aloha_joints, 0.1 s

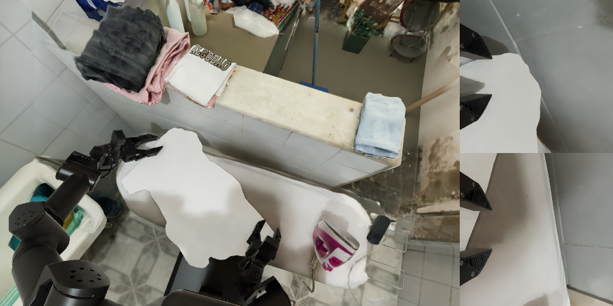R joints 29 -21 33 -129 -30 23 -58, 295 -131 48, 73 -18 -66, -24 -97 0, 51. L joints -14 57 -35 -54 45 -17 -44, 472 433 29, 64 -54 -55, -65 -76 0, 48. Camera 233 13 1012, 29 10 -95, 33 -94 0
[-0.241, 0.992, -0.618, -0.940, 0.790, -0.296, -0.772, 0.46, 0.511, -0.362, 0.581, -2.243, -0.518, 0.397, -1.004, 0.49]

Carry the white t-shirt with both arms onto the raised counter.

[-0.259, 0.965, -0.622, -0.895, 0.775, -0.310, -0.785, 0.46, 0.516, -0.375, 0.599, -2.218, -0.483, 0.346, -0.989, 0.50]
